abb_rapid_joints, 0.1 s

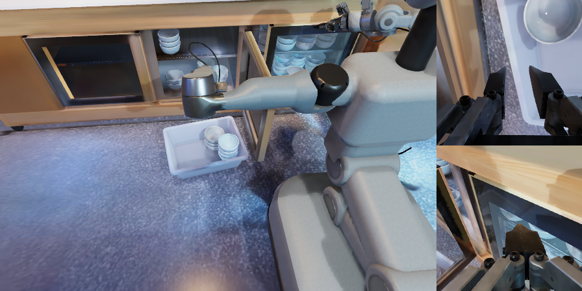R joints -132 -39 98 116 106 -12 19, 574 6 625, 68 61 -41, 67 -74 0, 0. L joints 141 -2 -81 -96 4 3 40, 427 528 298, 40 0 -92, -92 6 -39, 23. Camera -556 560 1198, 63 -6 -77, -10 -100 0
T_ROB_R: MoveAbsJ [-132.0,-38.7,98.4,115.7,105.7,-12.2,18.8], vmax, fine, tool0;
T_ROB_R: g_MoveTo 0.0;
T_ROB_L: MoveAbsJ [140.9,-2.2,-81.4,-95.6,3.9,2.7,39.8], vmax, fine, tool0;
T_ROB_L: g_MoveTo 22.8;

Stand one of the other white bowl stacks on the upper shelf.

T_ROB_L: MoveAbsJ [142.6,-0.5,-79.5,-95.9,3.1,2.8,40.1], vmax, fine, tool0;
T_ROB_L: g_MoveTo 23.6;
